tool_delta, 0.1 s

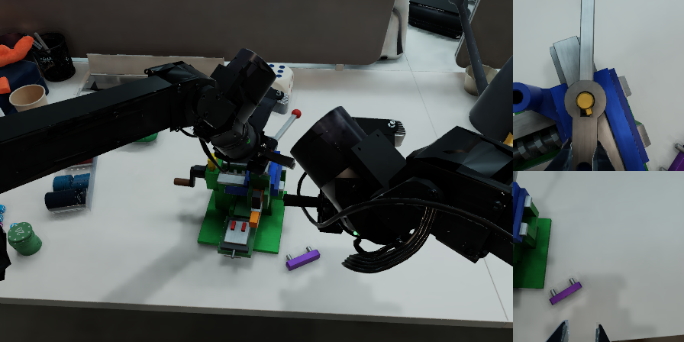R 122 399 307, 10 78 62, 99 -2 -14, 20. L -1 473 462, 27 86 44, 86 -2 -51, 16. Camera 616, 0 73 68, 100 0 0

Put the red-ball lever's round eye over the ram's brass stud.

R500500500500500500499 L499494504490499521484
